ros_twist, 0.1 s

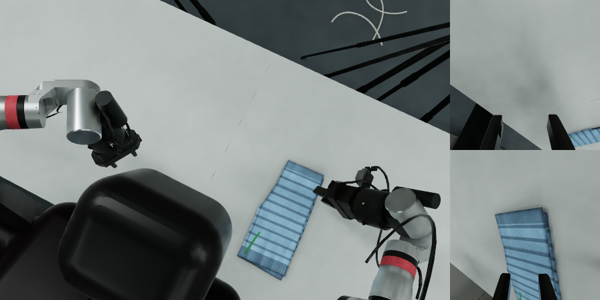R 367 -279 84, 17 54 -83, -18 -81 -56, 30. L 209 241 148, 1 -1 -100, 87 -50 1, 44. Camera 156 -86 1131, 19 10 -98, 45 -89 0

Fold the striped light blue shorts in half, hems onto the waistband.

right_twist: {linear: {x: 0.033, y: 0.058, z: -0.004}, angular: {x: -0.29, y: 0.41, z: -1.04}}
right_gripper: {position: 0.030}
left_twist: {linear: {x: 0.000, y: 0.000, z: 0.000}, angular: {x: 0.00, y: 0.00, z: 0.00}}
left_gripper: {position: 0.044}
